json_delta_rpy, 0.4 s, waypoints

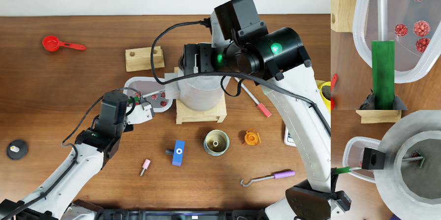R 360 -44 324, 39 37 -85, 19 -93 -32, 95. L 336 172 119, 71 -2 -70, -68 -25 -68, 14. Camera 30 33 898, 35 1 -94, 1 -100 -1

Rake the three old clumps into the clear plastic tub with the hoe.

{"right": {"position": {"x": 0.1, "y": 0.0, "z": 0.0}, "rotation": {"roll": 0.0, "pitch": -0.1, "yaw": 0.0}, "grip": 0.99}, "left": {"position": {"x": -1.3, "y": 12.9, "z": -0.9}, "rotation": {"roll": 0.5, "pitch": 0.4, "yaw": -2.3}, "grip": 0.00}}
